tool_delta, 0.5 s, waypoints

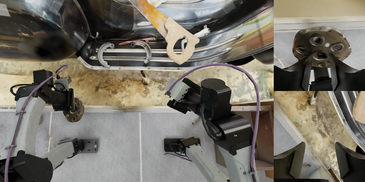R 197 557 100, -36 76 54, 49 -34 80, 62. L -301 723 49, 16 99 1, 99 -16 6, 35. Camera 824, 4 98 19, 100 -4 0

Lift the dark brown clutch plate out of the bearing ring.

R523468512504520466495 L474594489487497499465
